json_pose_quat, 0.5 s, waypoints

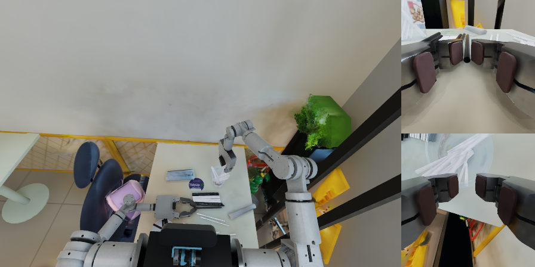R 592 -205 193, 10 -7 -99, 92 39 7, 37. L 358 -14 18, 8 -99 -12, -100 -8 -4, 20. Camera -53 -19 1335, 64 0 -77, 4 -100 3
{"right": {"position": [0.592, -0.205, 0.193], "rotation": [0.063, 0.551, 0.832, -0.001], "gripper": 0.037}, "left": {"position": [0.358, -0.014, 0.018], "rotation": [0.441, 0.540, -0.517, 0.497], "gripper": 0.020}}

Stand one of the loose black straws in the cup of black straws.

{"right": {"position": [0.592, -0.206, 0.199], "gripper": 0.045}, "left": {"position": [0.358, -0.015, 0.020], "rotation": [0.441, 0.540, -0.516, 0.497]}}
